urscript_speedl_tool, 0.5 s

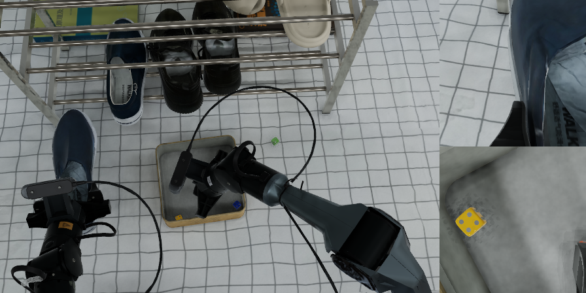R -40 985 284, -31 94 11, 31 -1 95, 12. L -279 869 243, -14 67 73, 98 1 18, 70. Camera 1013, 0 93 36, 100 0 0

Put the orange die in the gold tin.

speedl(in_tool([0.000, 0.000, 0.000, 0.02, 0.00, 0.01]), a=5) # right
rq_move(183) # right
speedl(in_tool([0.000, 0.000, 0.000, 0.00, 0.00, 0.00]), a=5) # left
rq_move(123) # left
